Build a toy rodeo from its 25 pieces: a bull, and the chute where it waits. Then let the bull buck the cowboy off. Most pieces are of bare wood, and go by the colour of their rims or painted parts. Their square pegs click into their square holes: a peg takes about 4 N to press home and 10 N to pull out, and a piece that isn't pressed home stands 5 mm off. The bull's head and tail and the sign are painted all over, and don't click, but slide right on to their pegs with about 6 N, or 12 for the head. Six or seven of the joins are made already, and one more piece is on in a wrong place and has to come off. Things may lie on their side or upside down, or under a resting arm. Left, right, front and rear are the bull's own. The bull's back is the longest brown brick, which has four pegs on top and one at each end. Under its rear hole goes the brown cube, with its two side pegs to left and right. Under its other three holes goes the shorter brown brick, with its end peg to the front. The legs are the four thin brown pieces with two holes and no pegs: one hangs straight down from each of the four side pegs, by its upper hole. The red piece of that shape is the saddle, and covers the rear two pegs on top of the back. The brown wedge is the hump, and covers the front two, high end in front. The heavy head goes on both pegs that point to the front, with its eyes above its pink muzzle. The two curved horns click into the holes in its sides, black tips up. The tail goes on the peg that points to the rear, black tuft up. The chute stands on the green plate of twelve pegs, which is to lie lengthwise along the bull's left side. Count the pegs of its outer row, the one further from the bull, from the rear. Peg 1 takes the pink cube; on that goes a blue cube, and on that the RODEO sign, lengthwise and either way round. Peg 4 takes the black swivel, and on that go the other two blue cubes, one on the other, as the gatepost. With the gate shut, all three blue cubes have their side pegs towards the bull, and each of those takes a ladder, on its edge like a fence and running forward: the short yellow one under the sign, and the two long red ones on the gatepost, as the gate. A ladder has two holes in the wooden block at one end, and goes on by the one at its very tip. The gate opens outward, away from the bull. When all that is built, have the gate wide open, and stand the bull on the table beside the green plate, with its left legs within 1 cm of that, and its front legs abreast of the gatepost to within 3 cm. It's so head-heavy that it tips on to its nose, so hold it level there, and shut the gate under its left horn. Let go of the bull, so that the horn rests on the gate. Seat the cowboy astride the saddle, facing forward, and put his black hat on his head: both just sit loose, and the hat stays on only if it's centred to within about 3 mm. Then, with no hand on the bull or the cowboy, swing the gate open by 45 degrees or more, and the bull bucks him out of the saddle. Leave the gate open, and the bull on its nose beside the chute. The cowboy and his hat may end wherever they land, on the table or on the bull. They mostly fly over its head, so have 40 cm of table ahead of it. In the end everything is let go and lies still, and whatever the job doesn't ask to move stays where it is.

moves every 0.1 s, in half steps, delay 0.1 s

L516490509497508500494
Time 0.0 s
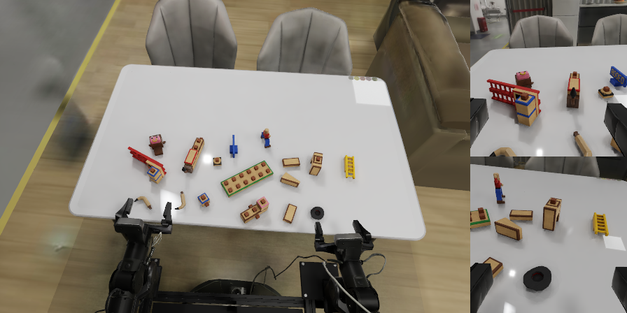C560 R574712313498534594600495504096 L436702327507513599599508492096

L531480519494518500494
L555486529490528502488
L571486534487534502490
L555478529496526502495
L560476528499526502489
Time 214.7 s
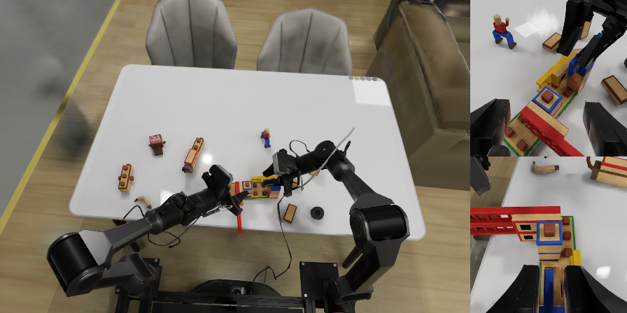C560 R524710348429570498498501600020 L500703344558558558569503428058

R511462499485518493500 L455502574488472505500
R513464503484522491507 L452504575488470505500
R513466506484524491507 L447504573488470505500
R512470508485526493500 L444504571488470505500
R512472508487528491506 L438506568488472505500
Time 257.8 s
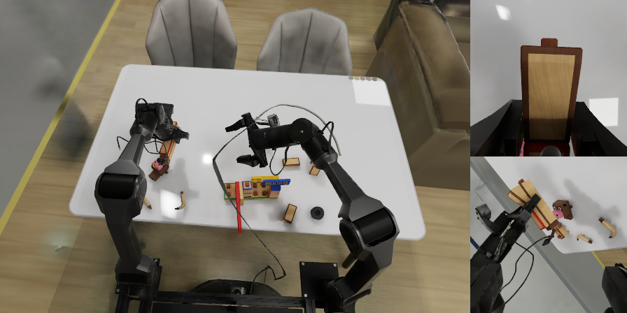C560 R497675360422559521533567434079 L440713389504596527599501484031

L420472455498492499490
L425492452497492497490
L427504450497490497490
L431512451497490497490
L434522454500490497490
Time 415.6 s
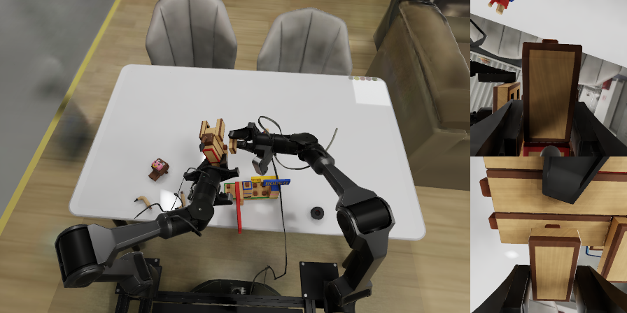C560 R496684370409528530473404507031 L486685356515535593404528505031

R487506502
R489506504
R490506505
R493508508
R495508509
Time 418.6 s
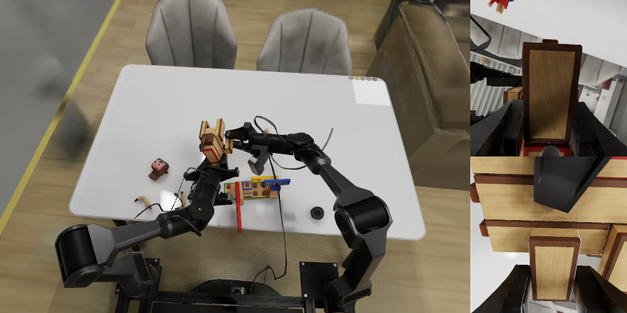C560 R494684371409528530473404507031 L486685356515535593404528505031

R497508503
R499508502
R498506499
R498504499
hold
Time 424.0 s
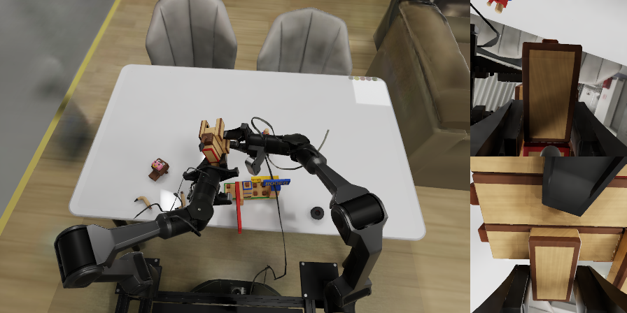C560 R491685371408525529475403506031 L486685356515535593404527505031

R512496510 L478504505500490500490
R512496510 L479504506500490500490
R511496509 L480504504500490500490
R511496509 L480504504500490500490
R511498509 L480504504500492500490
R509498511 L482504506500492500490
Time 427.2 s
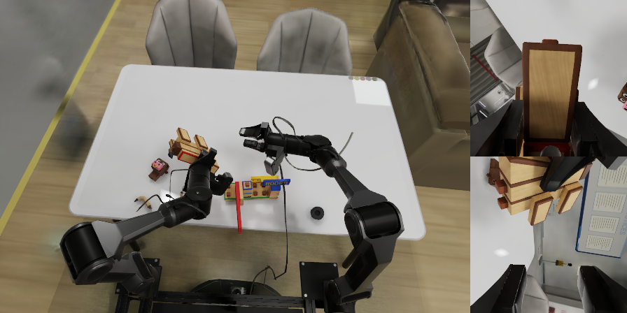C560 R505680370408522532478402503039 L472693360490552585446569452031

L488524505491466461490
L489524504490466462490
L489524504490466462490
L492524503491466461490
L493524502491466461490
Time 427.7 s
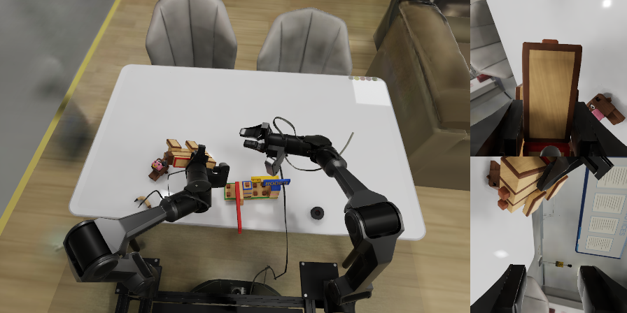C560 R505680370407521531479402503039 L468697360483559579478576438031

L496524502491466461490
L496524502493464462490
L497524500493464462490
L498524499493464462490
L500524500494464461490
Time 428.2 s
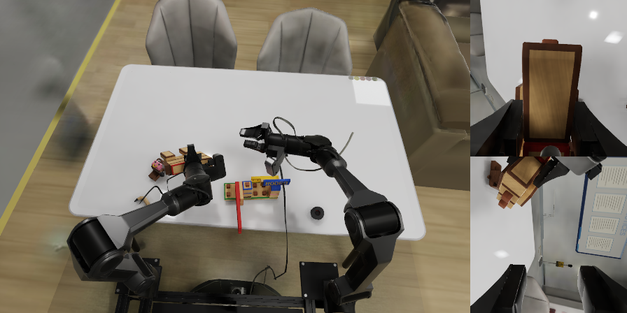C560 R505681370407521531479402503039 L465700359478567571512574434031

L503524500494464461490
L503524500494464461490
L506524500493464462490
L506524500494464464490
L508524499496464462490
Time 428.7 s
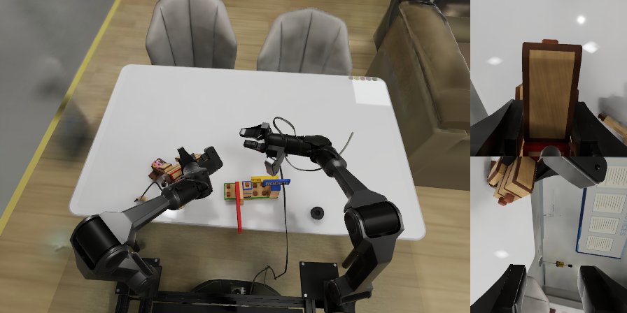C560 R505681370407522531478402504039 L463704359476574563545566440031

L508524499496462462490
L511522499496462462490
L513522500496462462490
L514522499496462462490
L516522500496462462490
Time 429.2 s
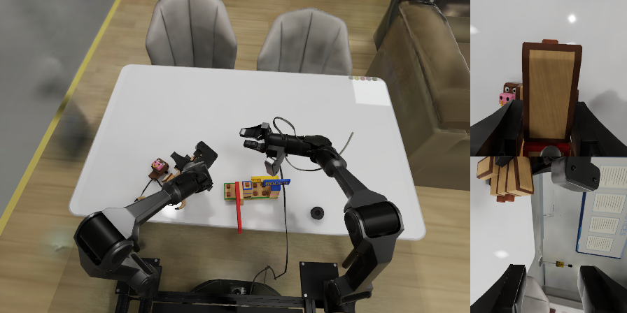C560 R505681370407522531478402504039 L462708358475580554572553455031

L516522500496462462490
L517520502496460462490
L520520501496460462490
L521520500496460462490
L523520501496460462490
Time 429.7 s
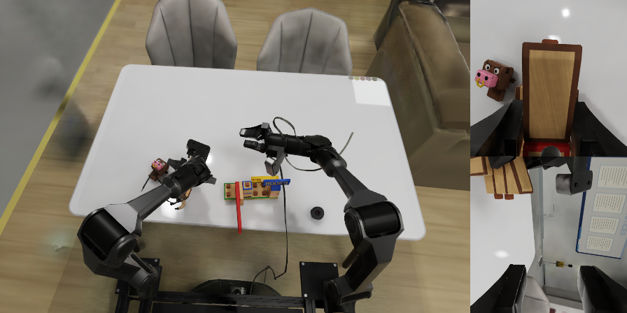C560 R505681370407522531478402504039 L461711357477586545591536478031

L523520501496460462490
L524518502496458462490
L526518504497458463490
L527518505497458463490
L527518505497458463490
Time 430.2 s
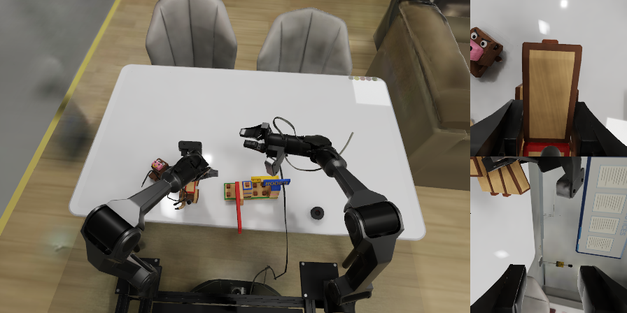C560 R505681370407522531479402504039 L462714356480591536598519505031

L527524505497460463490
L529526506497464466490
L529522506501474472490
L528520508503486479490
L526520509504494483490
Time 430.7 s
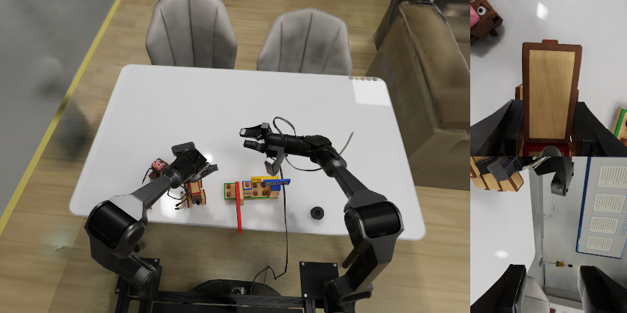C560 R505681370407522531479402504039 L463718355483594529596508528031

L523524507503498484490
L522528505502498486490
L522526505502500486490
L522520505503500487490
L522514505503500487490
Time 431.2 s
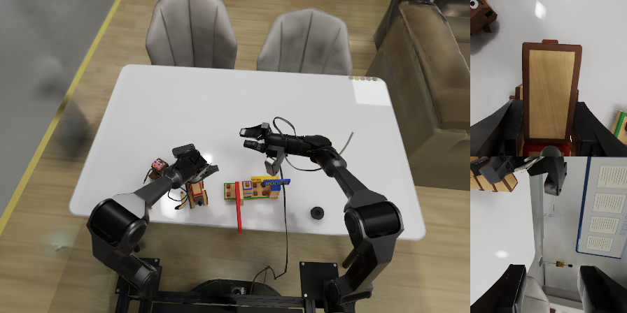C560 R505681370407522531479402504039 L463721355485594529595506530031

L522508505503498487490
L520506507503500487490
L520506507503500487490
L520508507503500487490
L517506504502500489490
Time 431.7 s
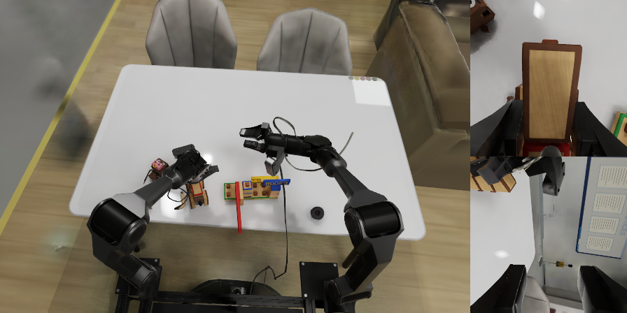C560 R505681370407522531479402504039 L464721356486594530595505530031

L514506502502500491490
L514504502501498493490
L513504500502498494490
L510504501
L503502497
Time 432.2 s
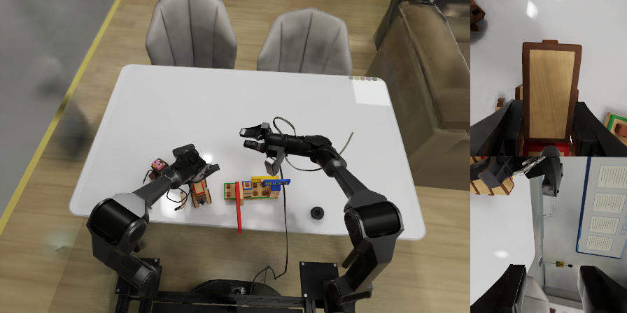C560 R505681370407522531479402504039 L465722357490594531595500531031

L501502496
hold
hold
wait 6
L498502499497500500517
L498502499497500500517
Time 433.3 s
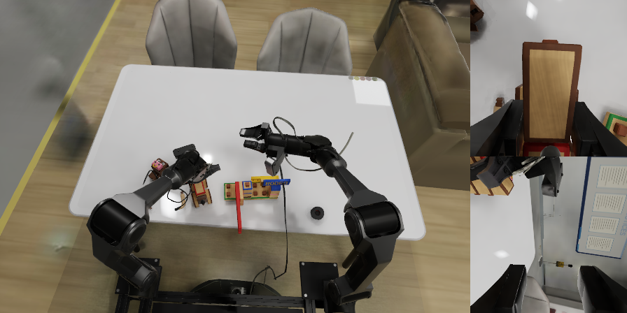C560 R505681370407522531479402504039 L466722357490594532595500530032

L498502499499500502514
L494498500
L495498503
L493498505
L495496503
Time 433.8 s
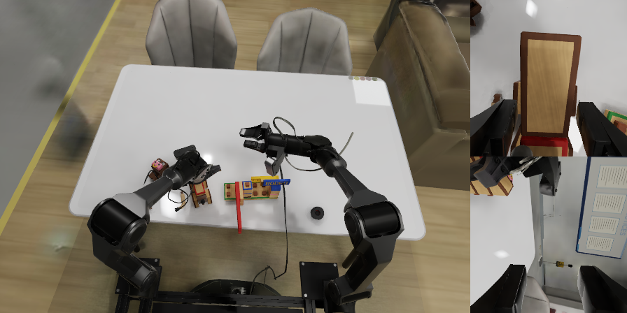C560 R505681370407521531479402504039 L466723356490595531595499531046

R491476516497508503500 L494488500
R484452531493514508500 L497480497
R476438553491526513500 L500472494
R468436565487532518500 L502464494
R476454553488528514500 L505466497
R477460554487530515505 L505466497
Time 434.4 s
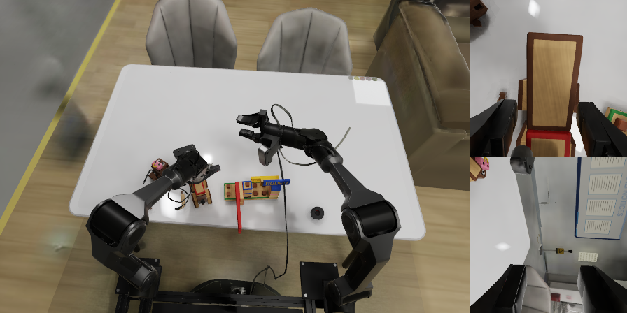C560 R501673377410517541487402512039 L466720355489595530595501531046

R476458556486532520505 L504464495
R475454560483536523505 L503460500503504497500
R475452557481538526500 L502458501
R477456551479536524500 L499454504503506497500
R481458547479536524500 L495452506503508500500
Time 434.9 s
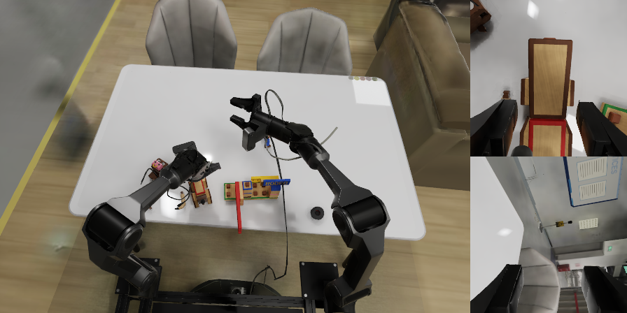C560 R496668388419512558505404527045 L466715355489595531596501529046

R483462541479534524500 L485444514503512500505
R483466535479534524500 L482438518506516500505
R484470528479532524500 L473430525506520500506
R483472523479530524500 L471424528507524501500
R483474517478530523500 L465424531509526502505
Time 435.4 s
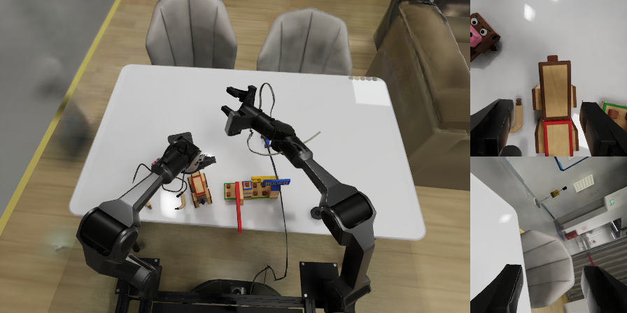C560 R491668397435513575532416543045 L461704359491594533598503517054

R482474511478528523500 L462424528507528504500
R483478504479526521500 L464432530509530505500
R483480498480526520500 L465440531509530505500
R482484493479524519505 L466452534509530505505
R481484489479524519505 L466460537509528505505
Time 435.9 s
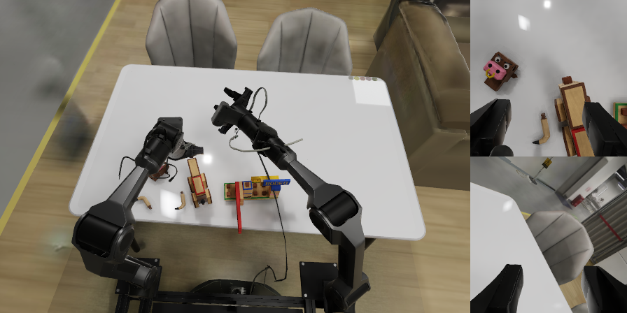C560 R487673400449522583556435551047 L453694365493593536600508497059

R480488483480522517500 L467474538506528505505
R479488479480522517500 L467486538502528507500
R478490473481522513500 L467506538498528509500
R478490470481522513500 L466518537493528508500
R476492464480520511505 L466530534492526506505
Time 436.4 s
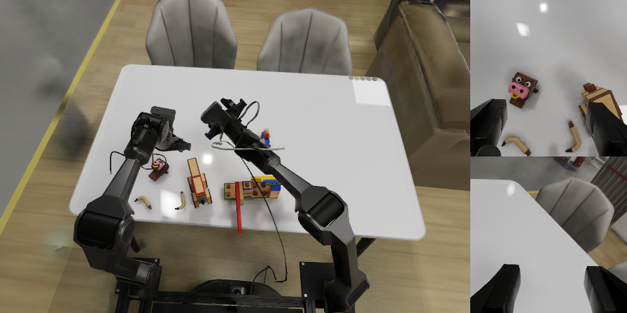C560 R483681396460537584573457554050 L445693370494593536597514480063

R479492460480520511505 L465538531490524505505
R478494455479520509500 L468546525487522502500
R478496452481520507500 L468548525487522502500
R479496448482518506500 L470548522487520500500
R479498445480518504500 L470546519489520498500
